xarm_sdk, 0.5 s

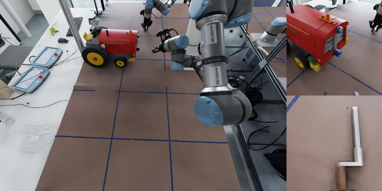R 398 -467 47, 9 -21 -97, -86 -51 3, 30. L 315 227 309, 42 -62 -67, -82 -57 0, 43. Camera 375 1114 1009, 2 -56 -83, -100 -3 0
right.set_servo_cartesian([398.5, -467.1, 46.9, 178.1, -13.0, -59.1])
right.set_gripper_position(293)
left.set_servo_cartesian([315.3, 226.8, 308.6, 179.6, -48.1, -55.3])
left.set_gripper_position(412)

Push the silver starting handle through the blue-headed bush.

right.set_servo_cartesian([405.6, -479.2, 38.6, 178.1, -13.0, -59.0])
right.set_gripper_position(288)
left.set_servo_cartesian([315.6, 227.8, 307.5, 179.8, -48.0, -55.3])
left.set_gripper_position(413)
